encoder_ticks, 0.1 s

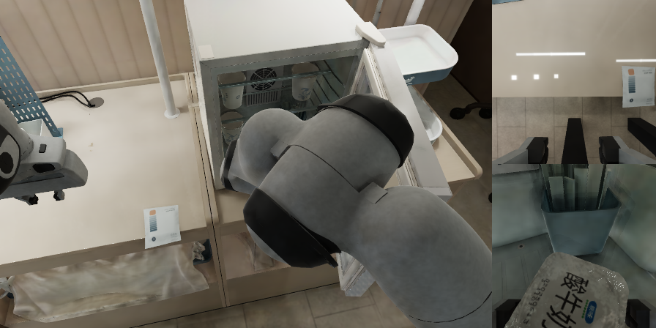R joints 54 46 -32 -122 61 193 40, 610 -245 103, 59 -27 -76, -40 -92 1, 77. L joints 2 -10 -2 -144 -1 134 45, 450 334 251, 0 0 -100, 0 -100 0, 39. Camera -3 0 833, 61 -13 -78, -20 -98 0
2661,2573,1681,658,2747,4243,2506,77,2073,1936,2023,413,2042,3571,2561,39

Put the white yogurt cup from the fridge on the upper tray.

2660,2578,1678,655,2707,4236,2552,73,2073,1936,2023,413,2042,3571,2561,40
